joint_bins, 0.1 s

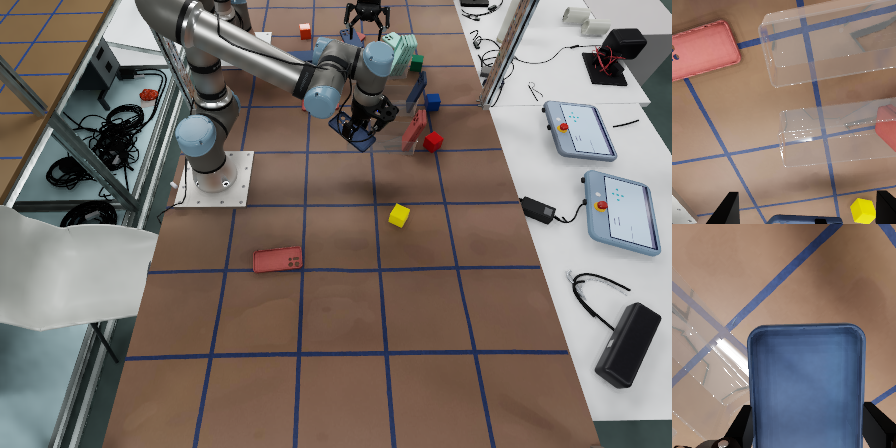R joints 77 -84 106 -103 -84 28, 488 -321 169, -15 14 -98, -66 -75 -1, 73. L joints -105 -105 -84 -79 63 -93, 523 -33 295, -9 -45 -89, 98 -22 1, 88. Camera 431 -1136 1006, -1 50 -87, 100 -1 -1

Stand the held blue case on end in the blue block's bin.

135 127 128 124 135 158 145 128 128 125 132 127 125 255
